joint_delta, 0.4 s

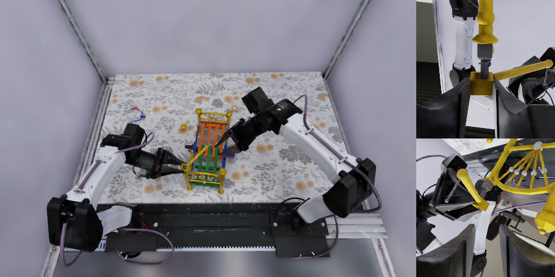R joints 34 85 82 -62 -34 84, 196 -19 249, -3 66 -75, -68 -57 -47, 26. L joints -11 66 47 -67 59 -95, 145 116 206, -12 -85 -51, 99 -13 0, 23. Camera -180 10 949, 51 2 -86, 0 -100 -2

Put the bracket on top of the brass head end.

R500498500502502499501 L500504484526478502477
